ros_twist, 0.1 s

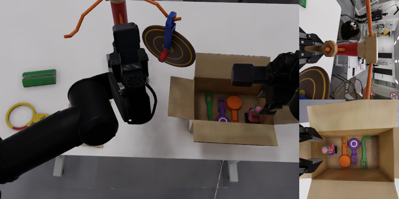R 475 -254 129, 1 0 -100, 100 1 1, 41. L 556 134 255, 89 26 -38, 28 -96 0, 14. Camera 137 33 861, 40 4 -91, 9 -100 0

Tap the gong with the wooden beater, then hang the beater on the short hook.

right_twist: {linear: {x: 0.000, y: 0.000, z: 0.000}, angular: {x: 0.00, y: 0.00, z: 0.00}}
right_gripper: {position: 0.042}
left_twist: {linear: {x: 0.003, y: -0.003, z: -0.022}, angular: {x: 0.01, y: -0.03, z: -0.02}}
left_gripper: {position: 0.000}
